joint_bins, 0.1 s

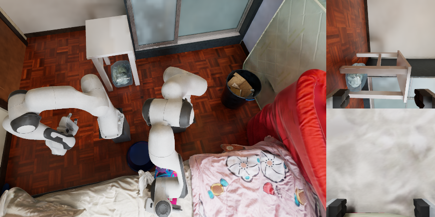R joints 144 46 15 -102 -21 146 56, -607 -15 15, -1 1 -100, 32 95 1, 77. L joints 105 61 2 -122 -57 93 138, 85 546 -70, 95 -31 -5, 5 -2 100, 77. Camera -542 -30 1188, 42 -7 -90, -18 -98 0

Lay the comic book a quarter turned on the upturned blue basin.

125 126 132 123 125 129 127 255 128 128 128 128 128 128 128 255
